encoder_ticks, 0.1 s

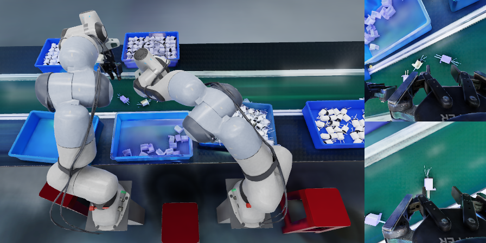R joints 59 44 -24 -83 1 129 -113, 606 103 127, 26 -15 -95, -44 -90 2, 60. L joints -15 31 24 -87 -19 95 39, 600 343 207, -32 -16 -93, 39 88 -28, 50. Camera -187 -21 1097, 49 0 -87, -2 -100 -1
2721,2546,1770,1106,2059,3520,762,60,1874,2396,2327,1060,1829,3126,2487,50

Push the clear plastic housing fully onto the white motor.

2725,2539,1768,1091,2055,3534,755,60,1874,2396,2327,1060,1829,3126,2487,50
